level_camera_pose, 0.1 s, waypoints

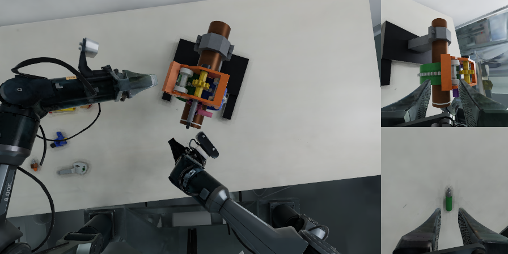R -16 646 -90, -1 100 0, 60 1 -80, 28. L -102 434 114, 84 48 27, 53 -83 -17, 45. Camera 696, -1 100 2, 100 1 0
R496661228499600500560501420028 L474608279584548527553417483045

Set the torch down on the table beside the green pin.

R496661228498600500559501420028 L466612275576560525565429472045
